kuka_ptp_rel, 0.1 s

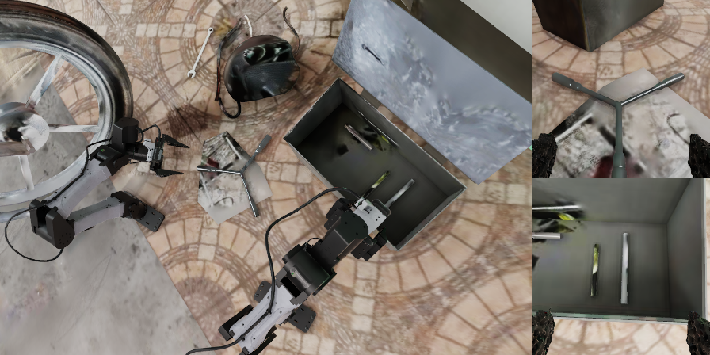R joints -17 86 112 -74 0 -1, 346 -410 338, 63 -17 -76, -27 -96 -1, 84. L joints 3 64 35 -24 62 50, 246 174 150, 32 -87 -37, -94 -34 -1, 84. Camera 280 -428 1215, 4 30 -95, 49 -84 -24

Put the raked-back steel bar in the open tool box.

END
